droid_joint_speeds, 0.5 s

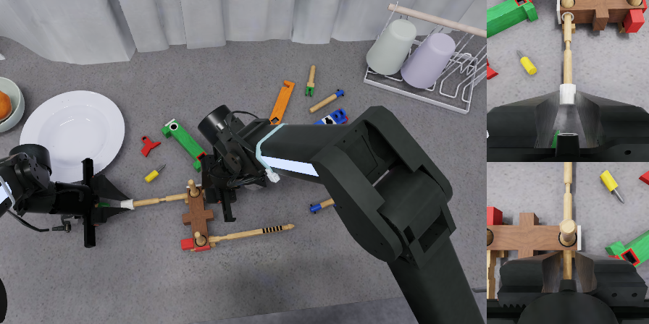R joints 26 138 86 -21 -21 125, 399 8 34, 6 44 -90, 99 -11 1, 18. L joints 7 142 94 -47 40 -76, 418 174 34, -5 -63 -77, -99 12 -3, 20. Camera 157 6 756, 36 -11 -92, -29 -96 1

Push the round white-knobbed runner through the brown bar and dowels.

[0.00, 0.00, 0.00, 0.00, 0.00, 0.00, 0.80, -0.07, -0.03, -0.05, 0.08, 0.00, -0.08, 1.00]
